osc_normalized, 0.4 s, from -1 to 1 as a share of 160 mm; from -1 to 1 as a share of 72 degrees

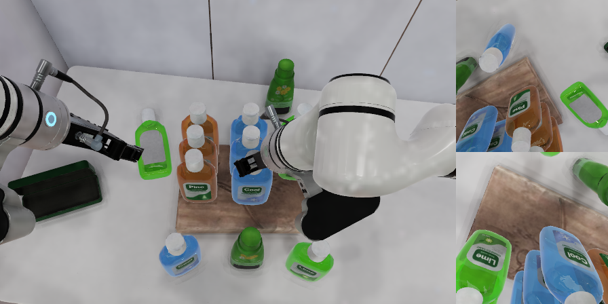R 382 23 219, 36 20 -91, -48 88 0, 29. L 353 218 317, 37 -21 -91, 47 88 -2, 56. Camera 102 55 764, 48 2 -88, 4 -100 0

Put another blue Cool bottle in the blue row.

[0.011, -0.002, -0.036, 0.000, 0.000, 0.000, 1.00, 0.000, 0.000, 0.000, 0.000, 0.000, 0.000, -0.81]
